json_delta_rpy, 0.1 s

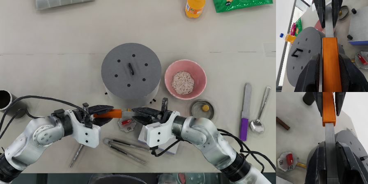R 257 5 191, 24 92 -31, 74 3 67, 12. L 246 73 200, 44 -78 -44, -74 -3 -68, 20. Camera 93 -16 923, 29 3 -96, 10 -99 0

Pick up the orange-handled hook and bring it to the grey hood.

{"right": {"position": {"x": -0.3, "y": 0.8, "z": 0.9}, "rotation": {"roll": 0.2, "pitch": -0.1, "yaw": 0.1}, "grip": 0.00}, "left": {"position": {"x": 0.3, "y": 0.1, "z": 0.3}, "rotation": {"roll": -0.1, "pitch": -0.4, "yaw": 0.2}, "grip": 0.69}}
